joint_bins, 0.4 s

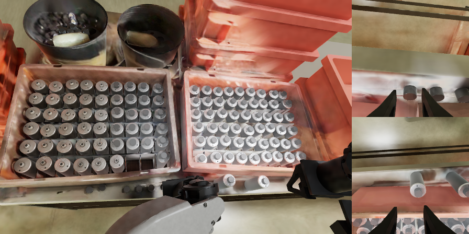R joints -58 -66 85 121 26 24 76, 397 -233 177, -7 1 -100, 16 99 0, 31. L joints 35 33 -76 -101 -65 -21 75, 439 15 22, 21 -1 -98, 0 100 -1, 29. Camera 392 141 602, 40 -24 -88, -14 -97 20

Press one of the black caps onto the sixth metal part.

128 128 128 128 128 128 128 91 127 126 127 134 125 128 123 84
